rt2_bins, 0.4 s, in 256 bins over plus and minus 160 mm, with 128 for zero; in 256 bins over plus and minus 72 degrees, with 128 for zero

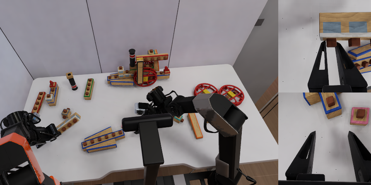R 233 13 61, -8 76 -65, 98 -7 -20, 47. L 238 353 64, 45 -32 -83, 27 -84 47, 13. Camera -175 45 830, 62 -7 -78, -11 -99 0

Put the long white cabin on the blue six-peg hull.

0 121 50 134 98 138 78 130 120 111 129 103 172 152 255
